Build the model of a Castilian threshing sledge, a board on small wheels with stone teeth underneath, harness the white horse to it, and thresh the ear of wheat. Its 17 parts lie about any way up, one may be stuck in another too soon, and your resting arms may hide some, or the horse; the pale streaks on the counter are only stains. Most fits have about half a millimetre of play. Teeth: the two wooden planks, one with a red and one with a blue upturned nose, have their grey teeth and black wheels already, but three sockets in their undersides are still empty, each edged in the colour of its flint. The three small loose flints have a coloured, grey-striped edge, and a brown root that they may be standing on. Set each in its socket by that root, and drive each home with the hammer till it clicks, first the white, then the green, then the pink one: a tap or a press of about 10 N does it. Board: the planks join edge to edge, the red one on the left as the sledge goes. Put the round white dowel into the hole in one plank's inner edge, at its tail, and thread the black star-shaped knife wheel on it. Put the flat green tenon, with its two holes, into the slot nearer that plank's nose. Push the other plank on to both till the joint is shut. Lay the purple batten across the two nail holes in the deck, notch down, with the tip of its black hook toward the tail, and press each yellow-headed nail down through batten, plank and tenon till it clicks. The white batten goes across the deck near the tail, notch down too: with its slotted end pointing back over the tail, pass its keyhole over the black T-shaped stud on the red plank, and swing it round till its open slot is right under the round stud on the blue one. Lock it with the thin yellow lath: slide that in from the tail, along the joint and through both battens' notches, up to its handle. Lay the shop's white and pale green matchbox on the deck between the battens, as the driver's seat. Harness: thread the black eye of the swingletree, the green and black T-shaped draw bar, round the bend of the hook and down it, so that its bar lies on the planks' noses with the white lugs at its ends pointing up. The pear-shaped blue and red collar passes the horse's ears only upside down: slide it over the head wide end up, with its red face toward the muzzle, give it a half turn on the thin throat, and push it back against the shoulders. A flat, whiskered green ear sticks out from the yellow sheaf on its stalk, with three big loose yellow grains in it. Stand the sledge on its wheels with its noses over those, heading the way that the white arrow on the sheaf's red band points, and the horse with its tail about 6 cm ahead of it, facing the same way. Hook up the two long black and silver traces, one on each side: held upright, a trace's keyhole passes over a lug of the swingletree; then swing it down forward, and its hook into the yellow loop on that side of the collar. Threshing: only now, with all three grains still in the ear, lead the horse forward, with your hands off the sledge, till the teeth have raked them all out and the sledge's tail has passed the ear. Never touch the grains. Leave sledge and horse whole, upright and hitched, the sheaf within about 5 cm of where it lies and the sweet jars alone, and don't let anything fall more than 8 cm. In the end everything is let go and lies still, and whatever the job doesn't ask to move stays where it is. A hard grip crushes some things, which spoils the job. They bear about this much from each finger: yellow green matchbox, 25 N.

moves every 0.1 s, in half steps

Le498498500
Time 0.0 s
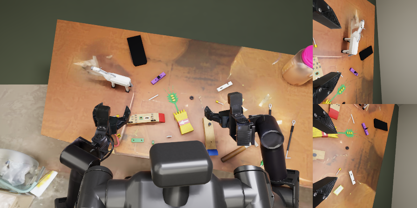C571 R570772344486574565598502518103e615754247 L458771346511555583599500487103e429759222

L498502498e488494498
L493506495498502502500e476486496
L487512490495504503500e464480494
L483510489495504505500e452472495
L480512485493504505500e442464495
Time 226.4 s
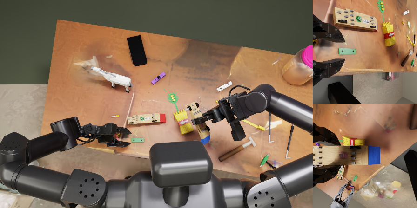C571 R548782329449586503425457450046e637691285 L471819314571571500500500400044e388709271

L519522497
L513514496
L509512497
L506514499
L507514497
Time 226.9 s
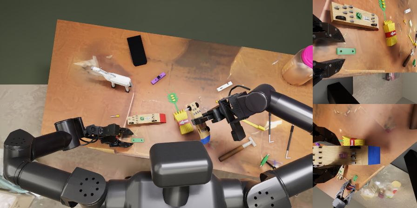C571 R548782329449586503425457450046e637691285 L473823314571571500500500400044e389712275

L509512497
L509514497
L509514497
L505508497500500500460
L502502498500500500460
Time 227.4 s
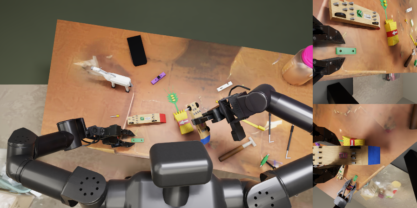C571 R548782329449586503425457450046e637691285 L474825314571571500500500400027e390713276

L502500498500500500464
L502500498500500500482
L502500498500500500481
L502500498500500500481
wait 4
L500470500
L500438500
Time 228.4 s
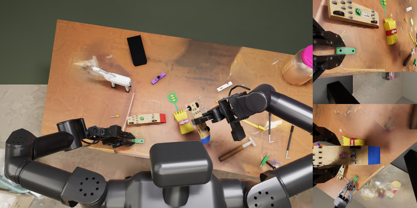C571 R548782329449586503425457450046e637691285 L475822312570571499500499400019e389712274

L499420508
L498416514
L500448514
L500478514
L499496506
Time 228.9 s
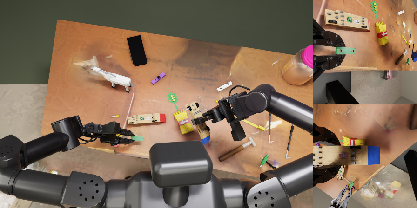C571 R548782329449586503425457450046e637691285 L475810313571571500500500400019e386706267

L499496504
L499498504
L499498504
L499498504
L499498504
L499498504
L499498504
L499498504
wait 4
R498502502498500502490e497502504
R493508505493500505490e492504513
R490516511489500506490e484508526
R483524516484498510490e476512539
R477530519480498513490e466518549
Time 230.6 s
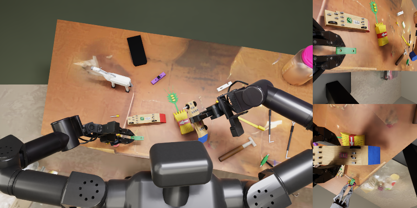C571 R545784331442582495429447454046e633693291 L475810313571571500500500400019e386706267

R471536520475500514490e459526554
R462538520473502518490e453534557
R454538521473502520490e444542558
R449538518472504522490e439550555
R441534517472504524490e433556550
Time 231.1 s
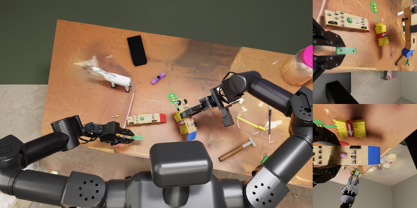C571 R534792336427565478441425470046e620702304 L475810313571571500500500400019e386706267

R439532513470506526490e428560544
R435526512472508526490e427562537
R438524509474508524490e431562528
R441518505476508525490e434558520
R449514504480508521490e441550513
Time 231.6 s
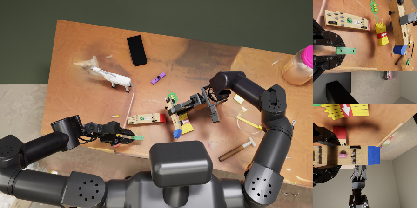C571 R520795339414542471459409491046e605715312 L475810313571571500500500400019e386706267

R459512502483506516490e452542507
R468508499488506512490e463532502
R478506499493504509490e478520501
R490504498e488510500
R496504497
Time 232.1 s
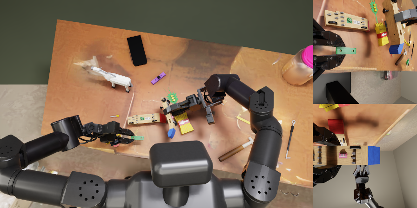C571 R513797340409531472467405501046e597722313 L475810313571571500500500400019e386706267

R496500497
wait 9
L506490501501512508490
L512478504500526514490
L522468512504532515490
L522472514505532517490
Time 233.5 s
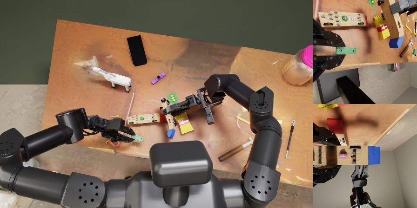C571 R513797339409531472468405501046e597722313 L476807314562578489483499401019e387704272

L521474509507532517490
L521474509508534515490
L521476507508534515490
L521478509508532515490
L521476507510532516490
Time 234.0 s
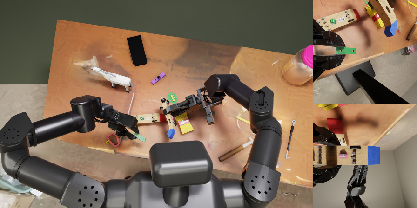C571 R513797339409531472468405501046e597722313 L479802315546586478459499409019e391702282

L521478507510532516490
L521478507510532516490
L519480507512534514490
L519480507514534512490
L519480505512532512490
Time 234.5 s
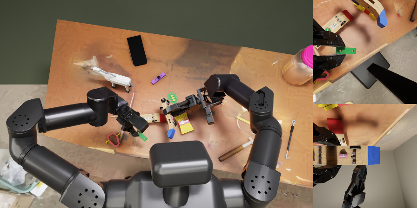C571 R513797339409531472468405501046e597722313 L483796317526594477433500426019e399697294

L519482505512532514490
L519482507514532512490
L519482505515532510490e528490531
L517482505515534510490
L522484503515534508490
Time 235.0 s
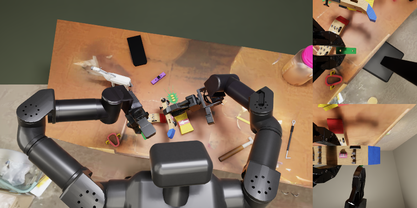C571 R513797339409531472468405501046e597722313 L487792319510598484415500448019e406693303

L520484503517532509490
L518484503517532509490
L518484503517532509490
L516486504517532507490
L516486502516534504490
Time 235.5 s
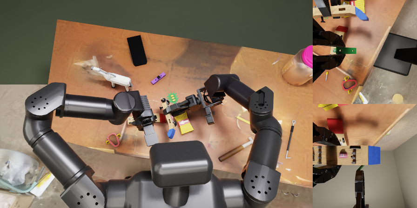C571 R513797339409531472468405501046e597722313 L491788321501600498403500474019e412688308

L516486502516532504490
L516486504517532505490
L516488502518532503490
L516488502518532501490
L516488502518532501490
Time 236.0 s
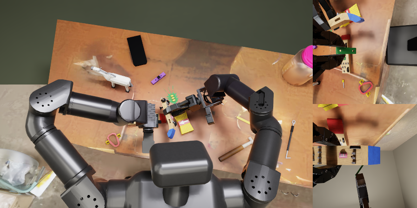C571 R513797339409531472468405501046e597722313 L494785323500599513400500499019e416684310

L516488502518532501490
L518490503516532499490
L516490502517532497490e496494497
L516490502517532497490e493496495
L514490500515530494490
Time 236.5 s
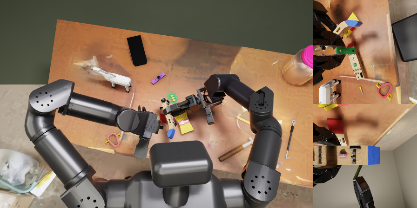C571 R513797339409531472468405501046e597722313 L499781325508595529404500528019e417682310

L516490502515530494490
L514490502515530494490
L514490502515530492490
L514492504515530492490
L514492504515530492490
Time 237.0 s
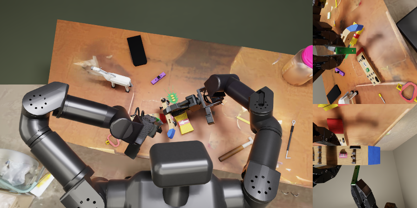C571 R513797339409531472468405501046e597722313 L504779327524589538416499554019e413680307

L514492502514530490490
L512492502512530488490
L512492504512528488490
L512494504512528488490
L512494502510530487490
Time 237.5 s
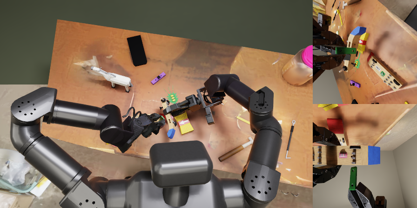C571 R513797339409531472468405501046e597722313 L509776328547579539437499578019e406681301

L512494502508528487490
L511494506510526487490
L503498505505516493490
L504502503503514492490
L512498504506522489490
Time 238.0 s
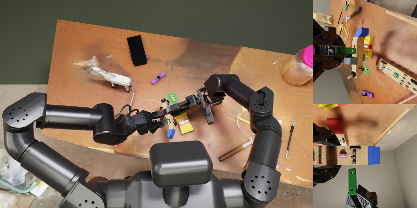C571 R513797339409531472468405501046e597722313 L512774329562571532455499590019e401683296

L506500501504516490490
L506502503502516490490e484522485
L512502500502524486490
L508504503502516490490
L500506500
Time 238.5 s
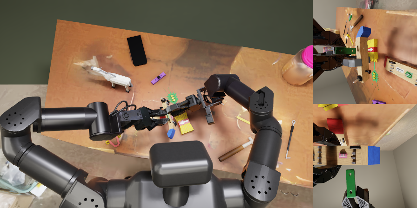C571 R513797339409531472468405501046e597722313 L514773330572565524470499595019e398686293

L501504496
L501504496
L501504496
L501504496
L501504496
L501502496
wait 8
L500504498
L502508498502502498490
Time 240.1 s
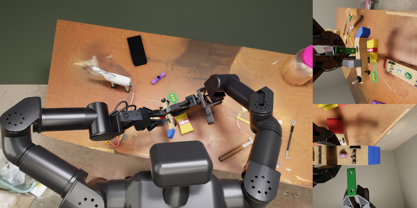C571 R513797339409531472468405501046e597722313 L515774330573564523470499596019e398687293

L503510496
L499512496
L500508500
L500504502
L500504502
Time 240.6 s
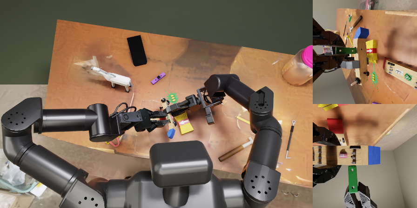C571 R513797339409531472468405501046e597722313 L515776329573564523471499596019e398688293

hold
L502504502
L502504502
L502502500
L502502500
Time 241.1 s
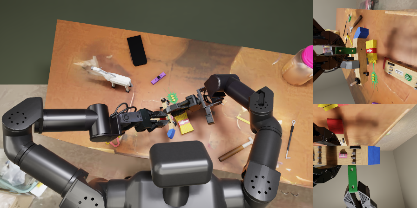C571 R513797339409531472468405501046e597722313 L515776329573564523471499596019e398688294

L504502501
L504500501
L504500501
L504500503
L504500503
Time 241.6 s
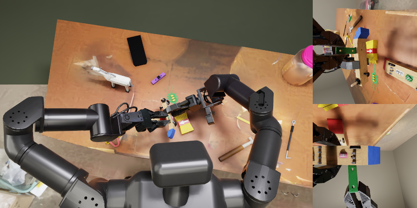C571 R513797339409531472468405501046e597722313 L516776329573564523471499596019e399688294

L504500503
L506500503
L506500503
L506500501
L504498501
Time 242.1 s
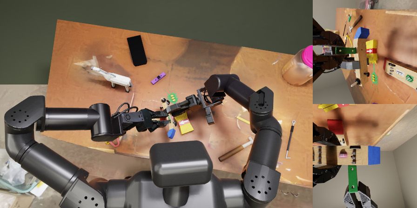C571 R513797339409531472467406501046e597722313 L516776329573564523471499596019e399688295

L504498499
L504498499
L505498497
L505498497
L505498495
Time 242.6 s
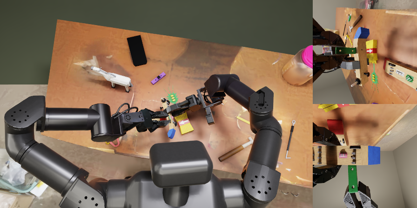C571 R513797339409531472467406501046e597722313 L516776329573564523470499595019e399688295

L505498493
L505500495501502496490
L503500496499502494490
L501502496497500493490
L498502498499500494490
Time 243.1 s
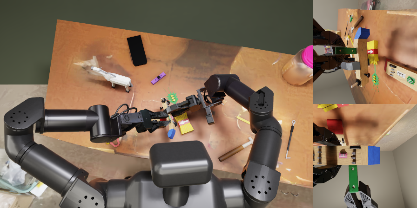C571 R513797339409531471467406501046e597722313 L516776328575562523471500596019e398690294

L498502498499502494490
L498502500497500493490
L498504500497500493490
L498504500499500494490
L498504500499500494490
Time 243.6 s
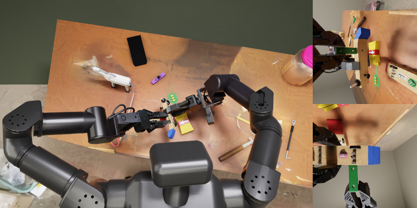C571 R513797339409531471467406501046e597722313 L516777329578558522471502596019e396692292

L496504499497500493490
L496504499497500493490
L496506499497500493490
L496506497497500493490
L496506499499500494490
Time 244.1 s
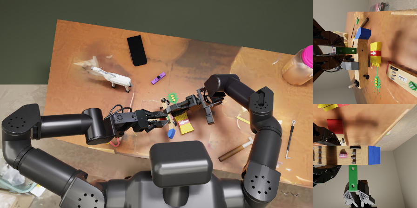C571 R513797339409531471467405501046e597722313 L515777329582553521472506596019e395695289

L496506499499500494490
L496506499497500493490
L496506499497500493490
L496506497499500494490
L496506497499502494490
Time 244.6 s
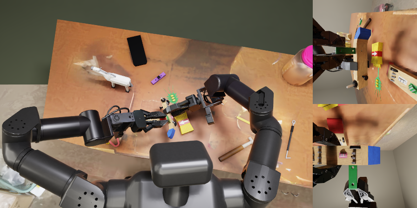C571 R513797339409530472468405501046e597722313 L514778329585548520473508596019e394697288

L496506497497502493490
L498506500497500493490
L498506500
L498506498
L498506498
